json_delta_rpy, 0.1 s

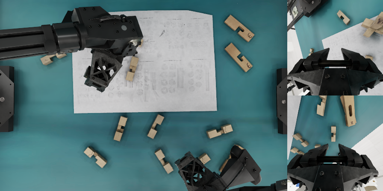R -197 -133 67, 0 -1 -100, -80 -61 1, 39. L 75 131 78, -26 48 -84, 88 -23 -41, 47. Camera -4 6 698, 2 0 -100, 1 -100 0

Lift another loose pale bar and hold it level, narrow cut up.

{"left": {"position": {"x": -11.7, "y": -17.3, "z": 11.6}, "rotation": {"roll": -3.1, "pitch": 6.5, "yaw": 6.0}, "grip": 0.75}}
